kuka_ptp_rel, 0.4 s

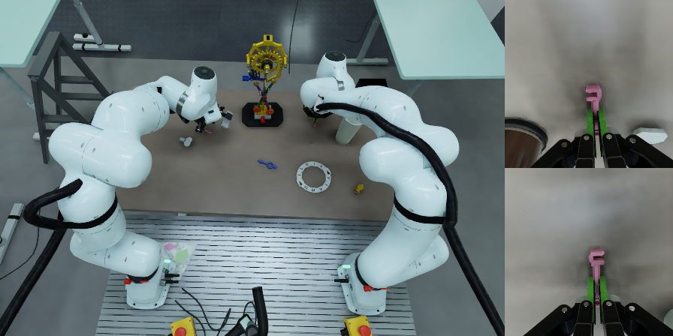R joints 20 26 -6 -102 5 125 21, 616 -241 14, -4 0 -100, -11 -99 0, 8. L joints -14 15 -6 -119 14 130 74, 549 252 16, 2 17 -99, -99 17 1, 7. Camera -143 27 1050, 44 0 -90, 3 -100 1

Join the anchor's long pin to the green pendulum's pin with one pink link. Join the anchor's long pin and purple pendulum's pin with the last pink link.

R: PTP_REL {A1 0.04, A2 -1.22, A3 -0.07, A4 0.41, A5 -0.22, A6 -1.59, A7 0.08}
R: GRIP(0.3)
L: GRIP(0.5)
